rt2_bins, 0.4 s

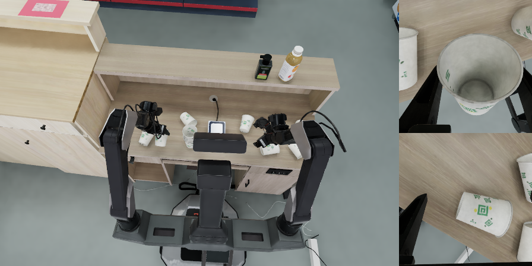R 373 -272 128, 44 13 -89, 58 -79 17, 106. L 384 237 129, 22 -31 -93, -27 -93 25, 67. Camera -142 45 1158, 46 0 -89, 2 -100 1

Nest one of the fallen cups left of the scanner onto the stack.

0 128 128 128 128 128 128 0 124 124 152 106 84 102 120
